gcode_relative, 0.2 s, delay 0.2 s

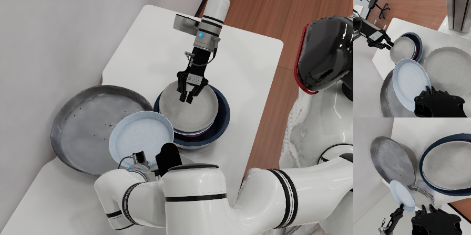R 338 -41 236, 6 75 -66, -73 -42 -54, 15. L 376 169 205, 17 -53 -83, -51 68 -53, 6. Camera 183 471 1023, 17 -49 -86, -94 -34 0

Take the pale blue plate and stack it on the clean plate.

T1 G91 G1 X-15.1 Y-34.2 Z-19.3 A-3.0 B-5.7 C1.3 S15.2
T2 G91 G1 X-38.0 Y20.5 Z-9.7 A0.4 B-2.7 C0.3 S0.0
